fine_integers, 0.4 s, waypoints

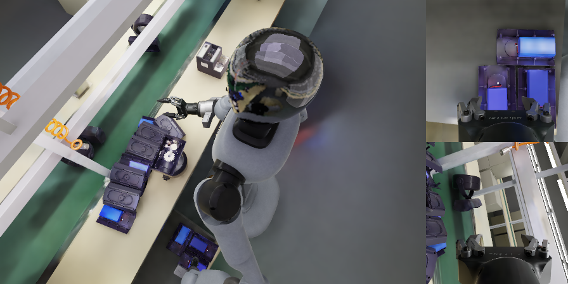R 404 -46 1044, 93 33 -17, 24 -20 95, 78. L -3 529 511, 16 -1 -99, -2 -100 1, 76. Camera -23 288 1911, 16 -32 -93, -89 -45 0
40420,-4564,104405,13896,14811,15185,7803,-347,52850,51061,31209,-294,2512,7579

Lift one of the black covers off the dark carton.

40662,-1897,104892,13238,15061,14910,7236,-2000,53987,47337,31353,46,1428,7574
